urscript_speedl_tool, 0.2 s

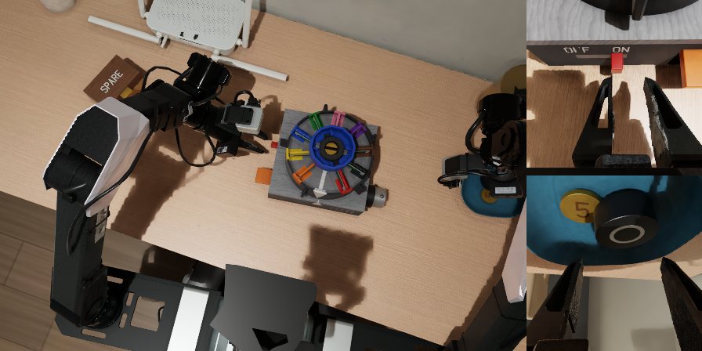R 467 875 197, 50 87 -2, 7 -1 100, 59. L -6 883 265, 74 65 -18, -22 -3 -98, 25. Camera 929, 0 98 22, 100 0 0

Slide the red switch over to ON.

speedl(in_tool([0.000, 0.000, 0.000, 0.00, 0.00, 0.00]), a=5) # right
rq_move(93) # right
speedl(in_tool([0.001, -0.007, -0.092, 0.03, 0.00, 0.00]), a=5) # left
rq_move(191) # left
